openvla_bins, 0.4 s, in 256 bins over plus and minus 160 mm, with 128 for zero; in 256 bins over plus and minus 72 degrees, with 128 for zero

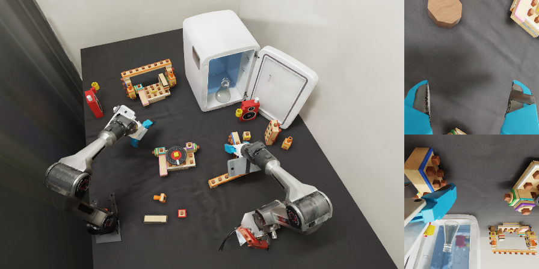R 155 52 1109, -11 3 99, -98 16 -11, 68. L -264 -7 1109, -3 5 100, 61 -79 6, 119. Camera 1030, 1 -51 -86

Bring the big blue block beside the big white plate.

128 130 134 128 128 128 131 128 128 128 128 128 128 231
